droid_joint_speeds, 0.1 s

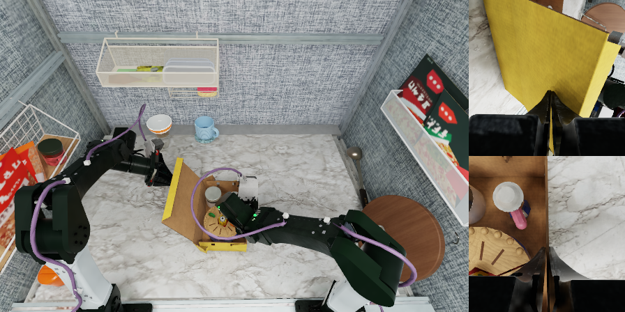R joints 52 96 53 -12 41 40, 302 -74 71, 78 -7 -62, -6 -100 5, 4. L joints 0 107 84 -54 59 -14, 349 159 184, 12 -86 -50, 4 -50 86, 0. Camera -76 -17 806, 65 -2 -76, -2 -100 1

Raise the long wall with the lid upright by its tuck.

[0.00, 0.00, 0.00, 0.00, 0.00, 0.00, 1.00, -0.04, -0.03, -0.04, 0.10, -0.01, -0.11, 1.00]
